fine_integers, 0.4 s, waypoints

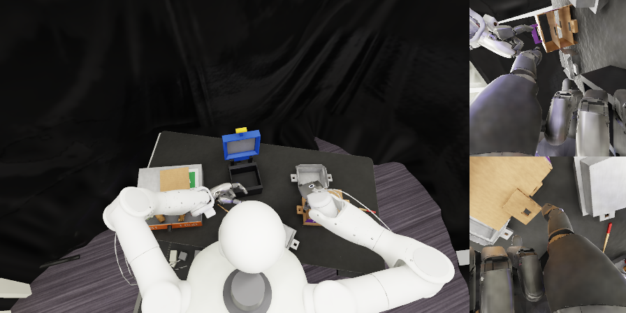R 393 -270 171, -1 -18 -98, -100 4 0, 55, tips -47 -66 205, -45 -133 203, -23 -72 106, -6 -78 95, 15 -80 89. L 402 0 146, -29 -89 -34, 87 -10 -49, 54, tips -50 67 200, -48 134 201, -18 76 104, 0 81 93, 21 83 87. Camera 10 32 1243, 48 1 -88, 2 -100 0
39300,-27009,17057,20819,-21637,1926,5522,-4720,-6579,20527,-4534,-13338,20291,-2330,-7194,10598,-551,-7755,9472,1519,-7976,8856,40182,22,14621,14223,17971,-15038,5400,-4962,6748,20042,-4843,13445,20142,-1816,7598,10390,-20,8130,9292,2058,8292,8677

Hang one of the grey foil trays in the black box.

39343,-26987,17013,20983,-21490,1976,5687,-4706,-6616,20524,-4516,-13288,20289,-2330,-7194,10598,-551,-7755,9472,1519,-7976,8856,35144,-2422,9180,20004,15566,-11014,5686,-4945,6788,20039,-4821,13389,20139,-1816,7598,10391,-20,8129,9293,2059,8291,8679
